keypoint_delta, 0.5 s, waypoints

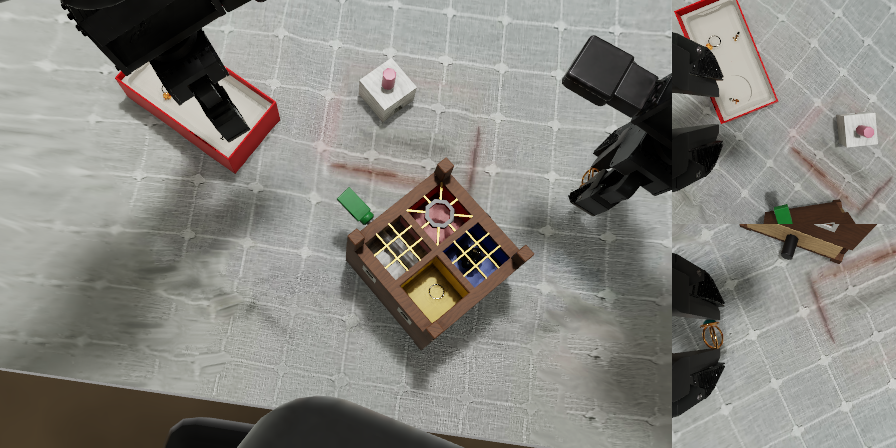R 300 810 276, -15 98 9, 54 0 84, 30. L -123 719 327, 12 99 5, 51 -2 -86, 29. Camera 867, 0 97 26, 100 0 0

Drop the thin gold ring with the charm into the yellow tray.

R500500500504500506496500494 L418544572487503490484502499
